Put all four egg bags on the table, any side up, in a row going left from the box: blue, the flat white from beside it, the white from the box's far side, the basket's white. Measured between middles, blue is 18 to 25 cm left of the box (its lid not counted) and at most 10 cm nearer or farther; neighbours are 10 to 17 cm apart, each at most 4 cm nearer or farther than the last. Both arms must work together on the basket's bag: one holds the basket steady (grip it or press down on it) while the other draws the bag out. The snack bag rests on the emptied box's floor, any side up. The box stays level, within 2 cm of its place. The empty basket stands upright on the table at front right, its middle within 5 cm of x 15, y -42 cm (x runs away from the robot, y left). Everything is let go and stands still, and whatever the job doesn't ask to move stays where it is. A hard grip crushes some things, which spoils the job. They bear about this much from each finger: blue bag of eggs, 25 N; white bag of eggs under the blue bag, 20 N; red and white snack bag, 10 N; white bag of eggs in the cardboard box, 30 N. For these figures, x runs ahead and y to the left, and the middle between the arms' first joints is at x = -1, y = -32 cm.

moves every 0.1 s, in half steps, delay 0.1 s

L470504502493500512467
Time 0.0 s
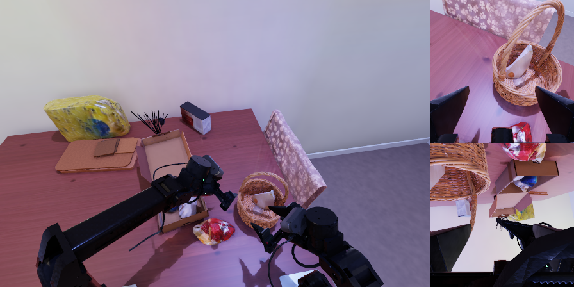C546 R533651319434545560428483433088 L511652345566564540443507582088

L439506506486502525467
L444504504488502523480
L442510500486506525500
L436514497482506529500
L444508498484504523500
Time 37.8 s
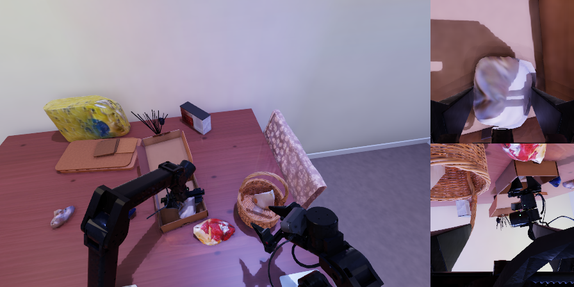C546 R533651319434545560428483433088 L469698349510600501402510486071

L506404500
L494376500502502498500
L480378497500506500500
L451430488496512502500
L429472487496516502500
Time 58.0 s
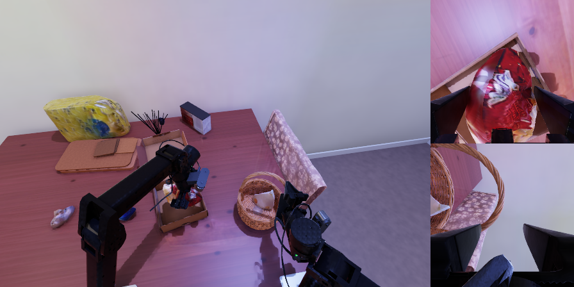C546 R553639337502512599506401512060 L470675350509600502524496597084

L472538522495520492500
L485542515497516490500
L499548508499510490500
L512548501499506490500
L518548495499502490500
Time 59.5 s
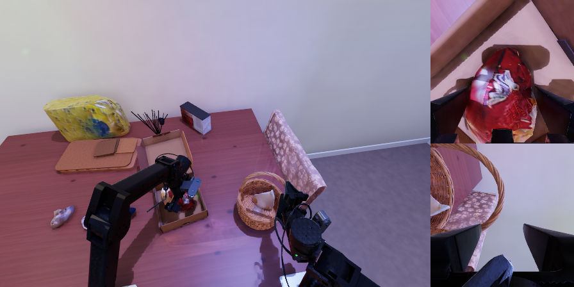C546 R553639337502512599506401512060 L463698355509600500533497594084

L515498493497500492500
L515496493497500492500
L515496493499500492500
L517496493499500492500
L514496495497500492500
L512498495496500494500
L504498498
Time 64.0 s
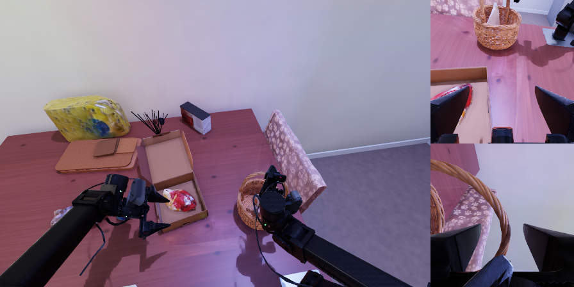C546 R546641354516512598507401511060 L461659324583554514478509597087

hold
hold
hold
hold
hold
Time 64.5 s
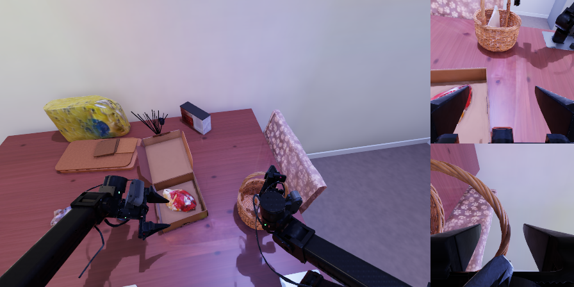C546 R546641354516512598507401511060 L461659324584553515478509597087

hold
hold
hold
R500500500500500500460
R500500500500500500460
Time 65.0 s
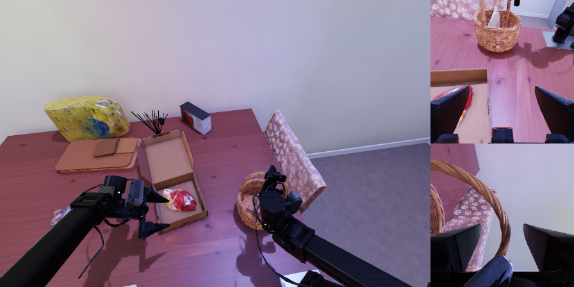C546 R546641354516512598507401511047 L461658324584553515478508597087

R500500500500500500460
R500500500500500500473
R500504498498500498486
R500504498498500498487
R500504498498500498487
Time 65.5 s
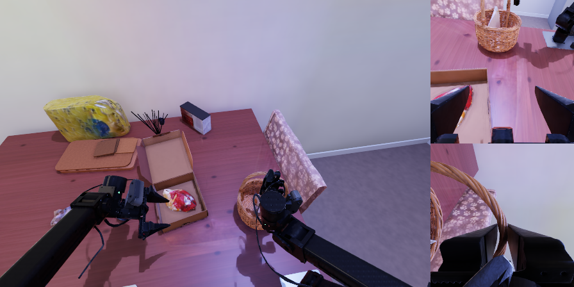C546 R546641354516511598508401510013 L461658324584553515478508597087

R500504498498500498487
R500504500
R500504500
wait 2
R496478498500496500490
R494454496500494500490
R481454485502478502490
R472458476506466506490
R462468471507458509490
R460476471508456507490
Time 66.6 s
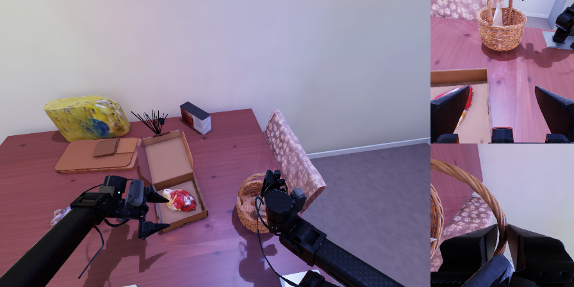C546 R541638350498516599502401516013 L461658324584553515478508597087

R462476469507456509490
R462472469507456509490
R462470469507456511490
R460468467509456511490
R460468465509454511490
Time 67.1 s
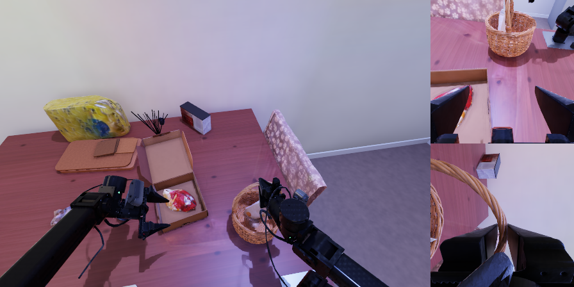C546 R533639343464518592497402518013 L461658324584553515478508597087

R460466465509454511490
R460464465509454509490
R461462463511454509490
R461462461511454511490
R461458459511454511490
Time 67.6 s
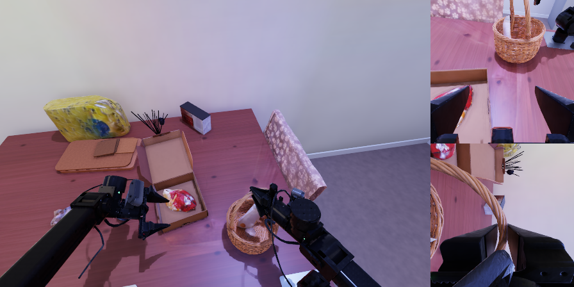C546 R524640335435519573493402519013 L461658324584553515478508597087

R463460459511454511490
R463460459513454509490
R463460459513454509490
R463458459513454511490
R463456459515454511490
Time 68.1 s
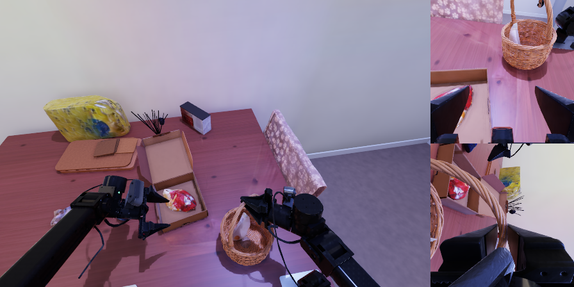C546 R516640325413519546489403519013 L461658324584553515478508597087

R465456457515454511490
R478458472515470509490
R484470479515476509490
R485480483515480509490
R485484483513480509490
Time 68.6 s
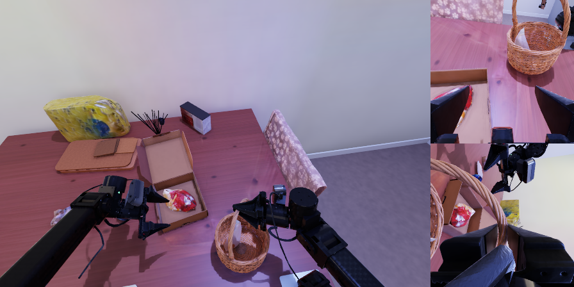C546 R511640319404517524487402516013 L461658324584553515478508597087

R489482487514484507490
R493486491512490507490
R496492496510494507490
R498496498508498507490
R498502500506500504490
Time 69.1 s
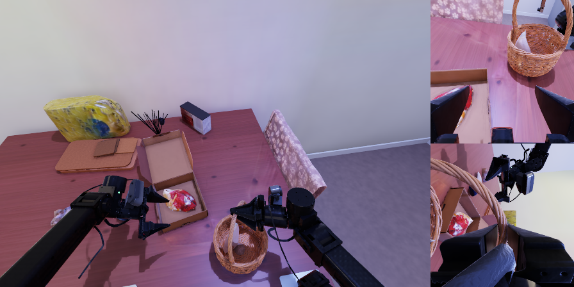C546 R509640316402513517489401511013 L461658324584553515478508597087

R500506502
R502506504
R502506506
R501506508
R501506508
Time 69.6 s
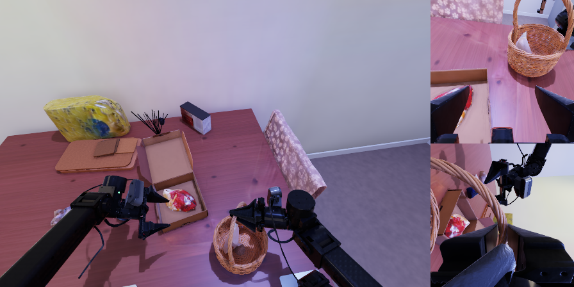C546 R509640315402511515490401508013 L461658324584553515478508597087

R501506508
R501506508
R501506510
R503506510
R503506508
R503506508 L531500494500498500494
R501506508 L559500490500498500494
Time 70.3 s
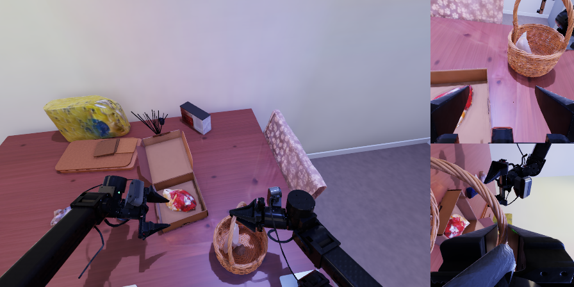C546 R509640316402511516491401508013 L462659323584552514478508597085

R501506508 L571498491500496502488
R501506508 L568498497500492502488
R501506508 L570502497500490502488
R501506508 L568500497500490502488
R501506508 L570500499500490502488
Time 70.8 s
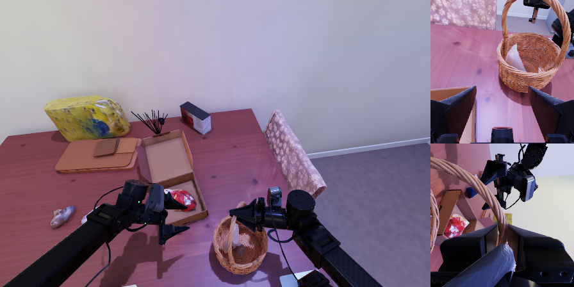C546 R509640316402511516491401508013 L480658319584552515478507597064

R501506508 L572500499500490500488
R502506506 L568502499502490500490
R502506506 L566510503502490500494
R501506508 L570518507502492500500
R501506508 L553516510502492500500
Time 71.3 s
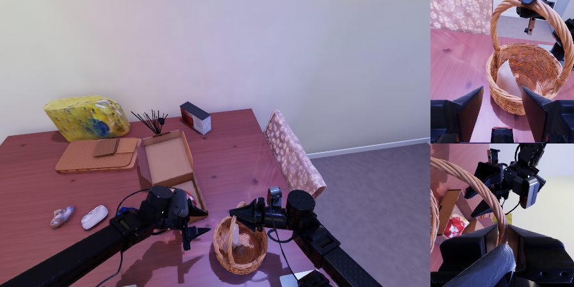C546 R509640316402510516491401508013 L497661316583553516476508597050

R502506506 L551518514504492498500
R504506506 L555520516504494498500
R502506506 L541514513504496498500
R501506508 L535508513504494498500
R501504508 L535506513504494496500
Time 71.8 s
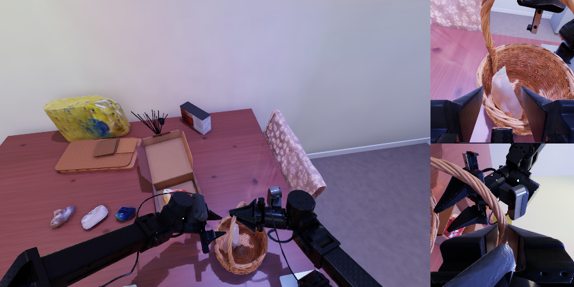C546 R509640316402510516491401508013 L507667317583554517475508596049

R501506508 L535512511
R501506508 L525506512
R502506506 L521502514
R504506506 L519502513
R503506508 L517504511
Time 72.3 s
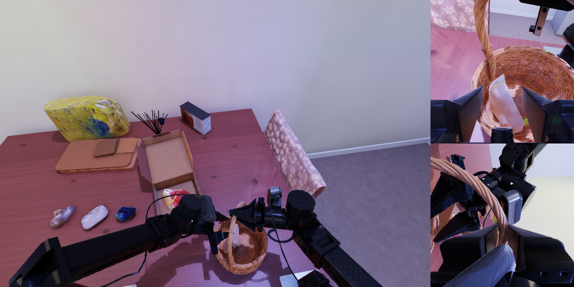C546 R509640316402510516491401508013 L512670318583553517475508596049

R501504508 L515504511
R501504508 L515502511
R501504508 L517502513
R502504506 L515500511
R502506506 L509498511
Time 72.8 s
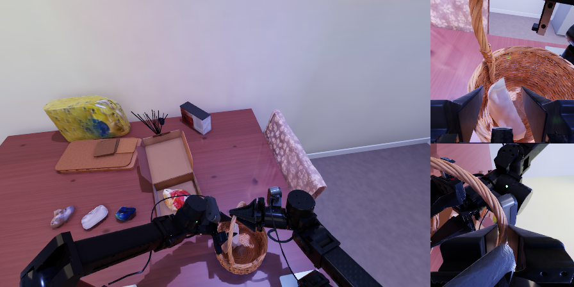C546 R509640316402510516491401508013 L515672318583553517475508596049

R502506506 L505496508
R503504508 L503494510
R503504508 L503494510
R502506506 L503496508
R502506506 L503496508
R502504506 L504496506
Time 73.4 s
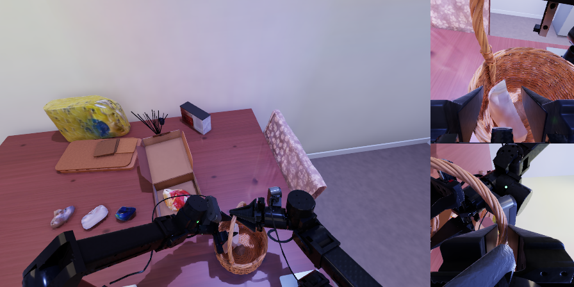C546 R509640316402510516491401508013 L515672319583553519474508596049

R502504506 L502498504
R502506506
R501504508
R502504506
R502506506 L500500500500500500494
R502504506 L500500500500500500494
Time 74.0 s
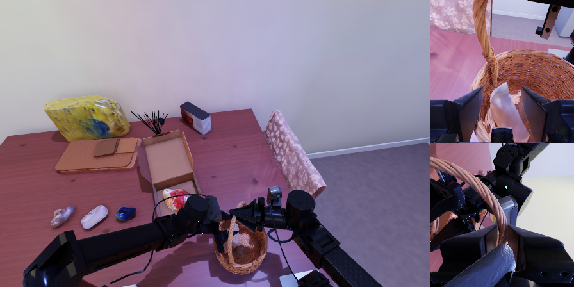C546 R509640316402510516491401508013 L516672319583553519473507596047

R502504506 L500500500500500500489
R502504506 L500500500500500500489
R502504506 L500500500500500500489
R502504506 L500500500500500500489
R502504506 L500500500500500500489
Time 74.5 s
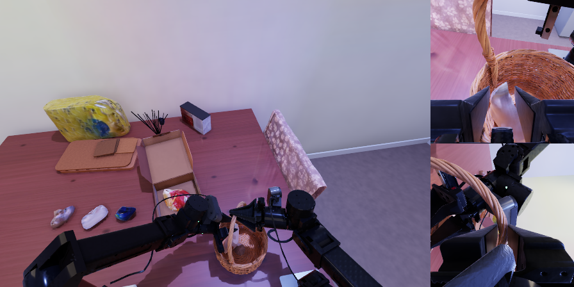C546 R509640316402510516491401508013 L516672319583552519473507596028

R502506506 L500500500500500500489
R502506506 L500500500500500500489
R502504506 L500500500500500500489
R502504506 L500500500500500500489
R502506506 L500500500500500500490
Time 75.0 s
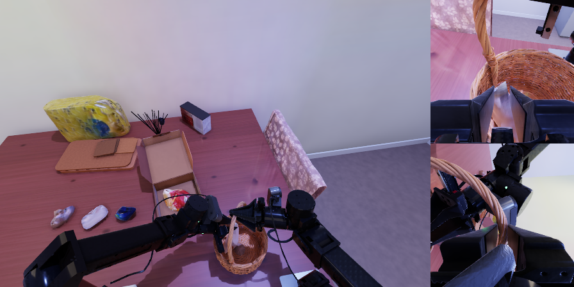C546 R509640316402510516491401508013 L516672319583553520473507596019

R502506506 L500500500500500500494
R502504506 L500500500500500500494
R502504506 L500500500500500500494
R502504506 L500500500500502500504
R502504506
R502506506
R502504506
R502504506
R502506506
